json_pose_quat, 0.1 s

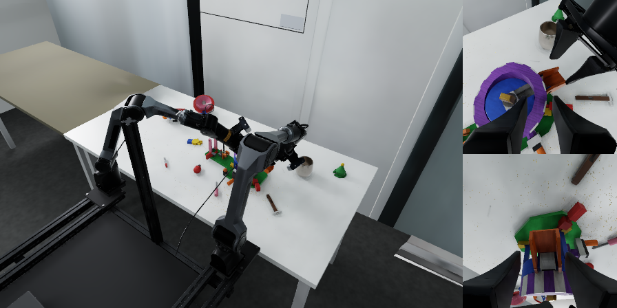R 408 -209 129, 8 42 -90, -97 22 2, 53. L 369 -121 170, 57 -41 -71, -58 -81 0, 31. Camera -458 -636 948, 63 45 -63, 59 -81 1
{"right": {"position": [0.408, -0.209, 0.129], "rotation": [0.167, -0.606, 0.764, 0.144], "gripper": 0.053}, "left": {"position": [0.369, -0.121, 0.170], "rotation": [0.117, 0.879, -0.284, 0.364], "gripper": 0.031}}

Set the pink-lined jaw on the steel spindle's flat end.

{"right": {"position": [0.409, -0.209, 0.132], "rotation": [0.170, -0.606, 0.764, 0.142]}, "left": {"position": [0.369, -0.120, 0.170], "rotation": [0.117, 0.879, -0.283, 0.365], "gripper": 0.030}}
